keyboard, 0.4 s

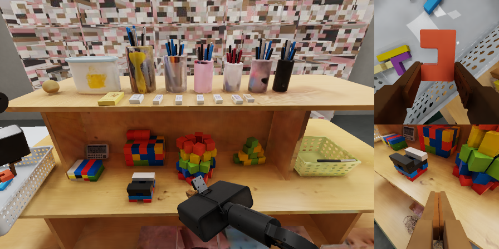R 5 387 343, -50 47 73, 82 0 57, 0. L -545 372 404, -23 96 15, 55 0 83, 28. Base. Camera 482, 0 46 89, 100 1 0

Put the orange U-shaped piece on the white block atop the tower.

L> d108 r8 w2 e8 x5
